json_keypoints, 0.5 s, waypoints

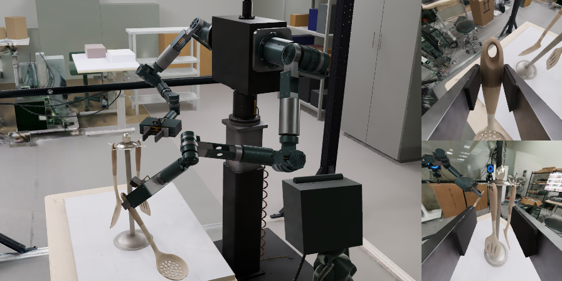R 471 17 365, 65 75 -7, 76 -66 0, 43. L 664 374 298, 48 -59 -65, -78 -63 -1, 26. Base. Camera 1002 1656 978, -41 -85 -34, -90 43 0
{"right": {"points": [392.9, -73.6, 374.4, 447.6, 37.3, 365.4, 495.0, -3.9, 365.6]}, "left": {"points": [606.5, 444.6, 376.1, 646.3, 359.5, 297.9, 682.4, 388.7, 298.3]}, "base": [0.0, 0.0, 0.000]}

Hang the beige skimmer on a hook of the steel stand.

{"right": {"points": [392.8, -73.5, 374.4, 447.5, 37.5, 365.5, 495.0, -3.8, 365.6]}, "left": {"points": [591.1, 386.0, 411.2, 597.0, 273.8, 367.7, 616.8, 276.7, 367.8]}, "base": [0.1, 0.0, 0.000]}
